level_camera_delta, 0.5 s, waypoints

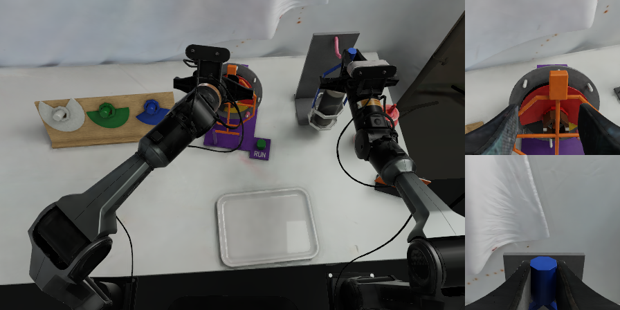R 260 548 491, -5 4 100, 100 0 5, 18. L -32 570 449, 15 59 79, 98 -1 -18, 45. Camera 871, -1 91 42, 100 1 0

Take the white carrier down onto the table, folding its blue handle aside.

R505525445499500500485 L458499465497511500501
